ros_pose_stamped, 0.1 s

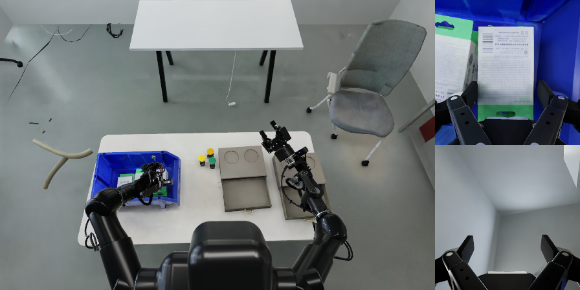R 599 -217 374, 81 53 25, 7 35 -94, 88. L 452 278 77, 34 5 -94, 14 -99 0, 81. Camera 1 8 1275, 49 -2 -87, -1 -100 1
right_pose: {position: {x: 0.5992, y: -0.2165, z: 0.3741}, orientation: {x: -0.495, y: 0.359, z: -0.286, w: 0.738}}
right_gripper: {position: 0.0880}
left_pose: {position: {x: 0.4519, y: 0.2777, z: 0.0773}, orientation: {x: -0.982, y: -0.069, z: -0.175, w: 0.012}}
left_gripper: {position: 0.0809}

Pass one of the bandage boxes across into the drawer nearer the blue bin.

left_pose: {position: {x: 0.4517, y: 0.2798, z: 0.0739}, orientation: {x: -0.982, y: -0.068, z: -0.174, w: 0.013}}
left_gripper: {position: 0.0754}
